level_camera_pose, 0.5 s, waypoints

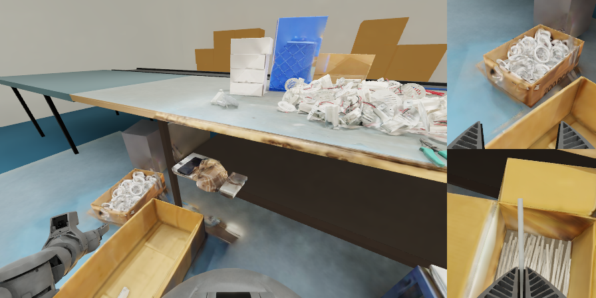R 537 200 25, 7 90 44, 99 1 -16, 3. L -472 553 367, -37 62 69, 88 0 47, 74. Base. Camera 991, 0 50 87, 100 0 0
R634550256507590544599501484003 L382638342463562569588500547074 B500500500

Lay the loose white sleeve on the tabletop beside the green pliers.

R635546258508588547599498486000 L382638342463562569588500547075
